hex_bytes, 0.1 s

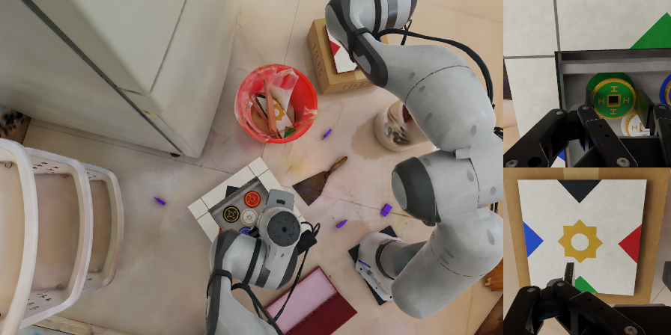R 345 897 520, 14 99 2, -97 14 -21, 85. L 103 999 -41, 1 100 0, -84 1 -55, 44. Camera 1100, 5 99 12, 100 -5 0

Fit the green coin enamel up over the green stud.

8008008008008008000747FA7F18348078057FFF56
